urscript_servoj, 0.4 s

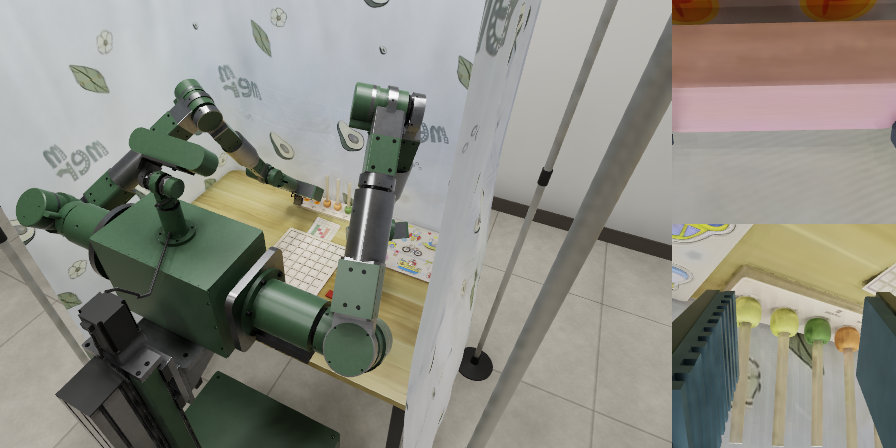R joints 43 100 -68 -122 -2 32 -13, 480 -189 126, 59 39 -70, -55 84 0, 33. L joints -41 121 88 -96 -28 10 -4, 659 111 45, 71 2 -70, -2 100 1, 59. Camera -395 -529 997, 66 34 -67, 46 -89 0
servoj([0.7590, 1.7511, -1.1839, -2.1223, -0.0279, 0.5664, -0.2243]) # right
rq_move(158) # right
servoj([-0.7226, 2.1191, 1.5357, -1.6796, -0.4931, 0.1824, -0.0655]) # left
rq_move(80) # left

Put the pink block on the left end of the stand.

rq_move(159) # right
servoj([-0.6862, 2.1202, 1.5332, -1.6729, -0.5327, 0.2125, -0.0350]) # left
rq_move(200) # left
